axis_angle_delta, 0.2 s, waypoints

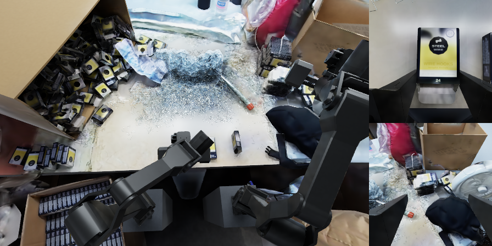R 298 -357 345, 69 -42 -59, -52 -86 0, 85. L 199 23 32, 40 -1 -92, -1 -100 1, 52. Camera -15 33 770, 42 -2 -91, -4 -100 1

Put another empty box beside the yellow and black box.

right position: 0.0 0.0 0.1; rotation: -0.45 -0.04 0.89 0.2
left position: -0.2 0.0 -0.1; rotation: -0.75 -0.25 -0.62 0.2; gripper: 5.1
